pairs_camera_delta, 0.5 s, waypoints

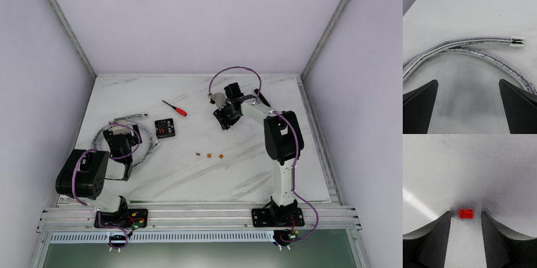R 117 -47 1103, -34 19 92, 69 -62 38, 42. L -343 -8 1022, -27 -71 65, 96 -19 19, 84. Camera 945, 1 -50 -86

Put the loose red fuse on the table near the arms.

R: position x=+0 y=+0 z=+0 rotation rx=+0.1 ry=+0.0 rz=+0.0 grip=-42 | L: position x=+0 y=+0 z=+0
